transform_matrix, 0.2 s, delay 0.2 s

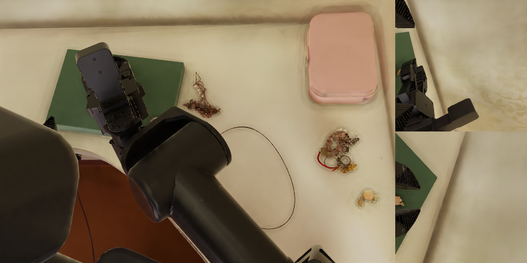R 390 201 70, 60 62 -51, 71 -70 -1, 29. L 257 225 190, 94 -15 -30, -15 -99 2, 105. Camera 68 -185 870, 31 22 -93, 38 -92 -9
right matrix: 0.362 0.712 0.601 0.390 0.354 -0.702 0.619 0.201 0.863 -0.011 -0.506 0.070; gripper: 0.029
left matrix: 0.296 -0.148 0.944 0.257 -0.026 -0.989 -0.147 0.225 0.955 0.019 -0.297 0.190; gripper: 0.105

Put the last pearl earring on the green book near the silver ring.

right matrix: 0.352 0.716 0.603 0.391 0.358 -0.698 0.620 0.201 0.865 -0.003 -0.502 0.101; gripper: 0.030
